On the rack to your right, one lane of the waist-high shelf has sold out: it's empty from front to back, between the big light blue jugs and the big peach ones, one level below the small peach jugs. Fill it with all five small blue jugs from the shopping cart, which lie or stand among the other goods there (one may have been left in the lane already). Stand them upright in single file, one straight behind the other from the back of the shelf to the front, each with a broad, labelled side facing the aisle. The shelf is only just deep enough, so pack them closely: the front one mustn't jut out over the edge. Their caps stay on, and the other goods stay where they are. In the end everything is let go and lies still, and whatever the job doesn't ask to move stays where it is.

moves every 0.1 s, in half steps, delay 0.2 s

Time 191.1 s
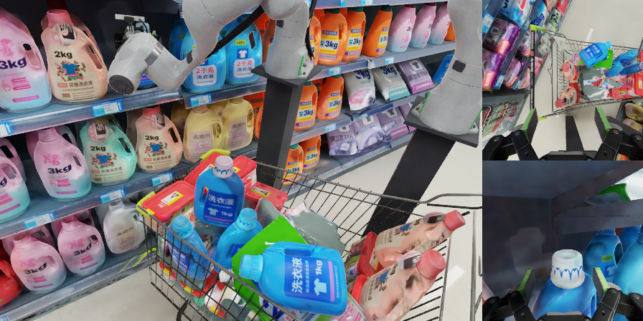C538 R419584538486485598599500514088e521520458 L629516374473587460416499554088e697472507

R499482504505448504500
R497480500505448504500
R496478499506448505500
R491474499508446506500
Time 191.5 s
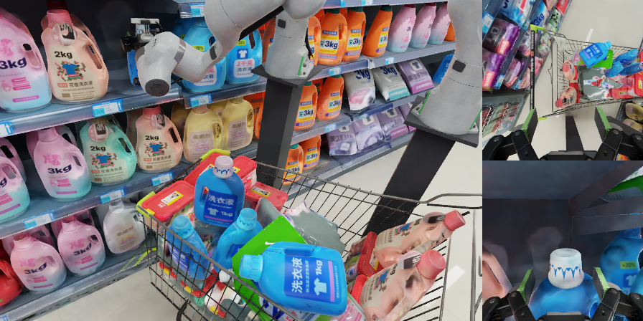C538 R419585538461483591592499539088e533519455 L629516374473587460416499554088e697472507

R487472498507462508500e588574488
R482468497509476509500e563570492
R476466492509486509500
R471470492507490508500
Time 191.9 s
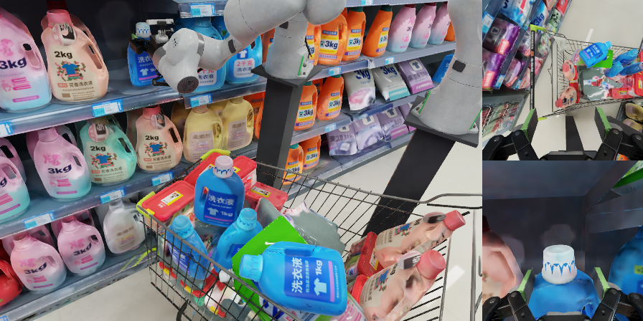C538 R421585539444484581583499556088e543521453 L629516374473587460416499554088e697472507

R472474494504494508500
R472474494502494507500
R478478494502496507500
R486486492502496504500
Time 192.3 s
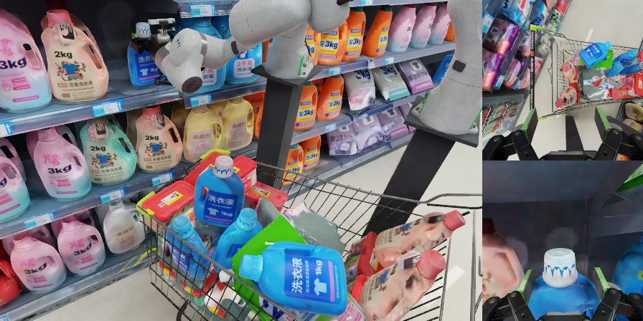C538 R420583539443481580581499558088e546525453 L629516374473587460416499554088e697472507

R493496492
R496502495
R500504497
R500504500
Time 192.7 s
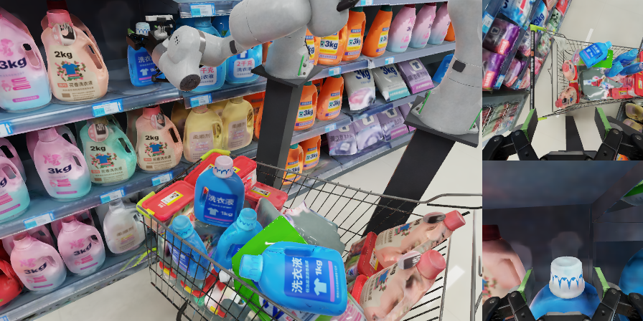C538 R418581538441479578580500560088e547527452 L629516374473587460416499554088e697472507

R500504503
R502504504
R502504504
R505504506498502499460
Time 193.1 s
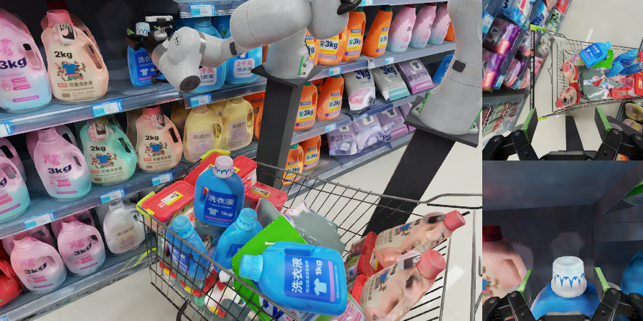C538 R417581538441479578580501560088e548529452 L629516374473587460416499554088e697472507

R511504508498502499460
R511504508498502499460
R511504508500502497460e507504500
R508504503500502497460e507504500
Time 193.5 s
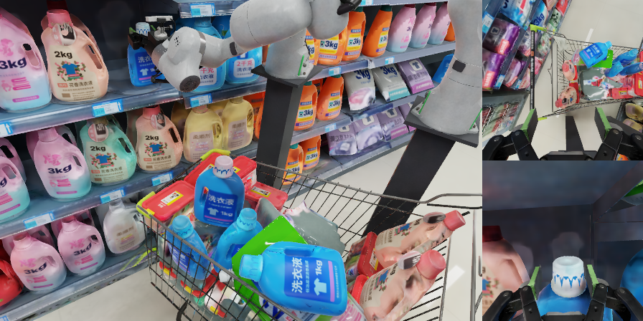C538 R418581538442479578580501560053e548529452 L629516374473587460416499554088e697472507

R508504503501500498460
R505504504501500498460
R505504504
R497478515502502497490
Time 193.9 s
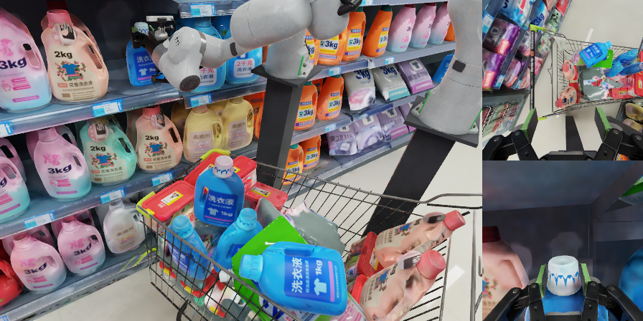C538 R418581538442479579580502560053e548529452 L629516374473587460416499554088e697472507

R490454525
R472450549503508500490
R459446569506510502490
R446444584509514504490
